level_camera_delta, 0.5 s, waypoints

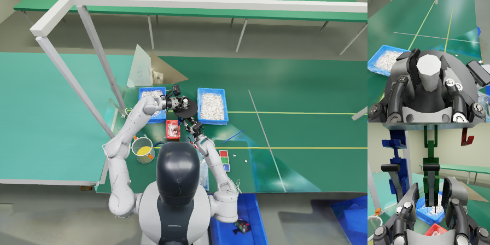R 40 970 665, -60 -39 70, 76 0 65, 37. L 46 815 682, 95 21 25, 25 0 -97, 27. Camera 1408, 2 84 55, 100 -2 0

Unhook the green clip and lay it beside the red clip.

R501500500500500500463 L500501500500500500473
